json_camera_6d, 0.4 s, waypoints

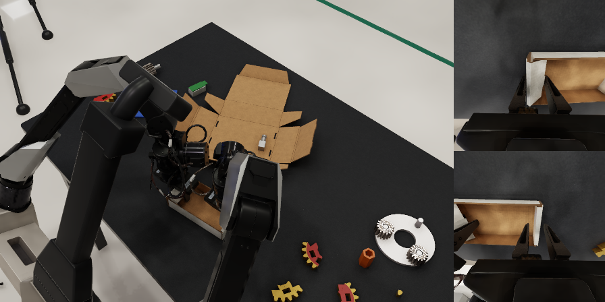R 11 166 1081, 6 55 83, 82 44 -36, 30. L -118 111 1155, 13 59 79, 81 40 -43, 29. Camera 964, 0 -65 -76
{"right": {"position": [0.011, 0.166, 1.081], "rotation": [0.567, -0.708, 0.422, 0.821, 0.445, -0.357], "gripper": 0.030}, "left": {"position": [-0.118, 0.111, 1.155], "rotation": [0.571, -0.700, 0.429, 0.810, 0.395, -0.433], "gripper": 0.029}}

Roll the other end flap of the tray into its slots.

{"right": {"position": [0.011, 0.175, 1.091], "rotation": [0.569, -0.706, 0.422, 0.819, 0.445, -0.361], "gripper": 0.030}, "left": {"position": [-0.117, 0.111, 1.155], "rotation": [0.566, -0.702, 0.431, 0.812, 0.383, -0.441], "gripper": 0.027}}
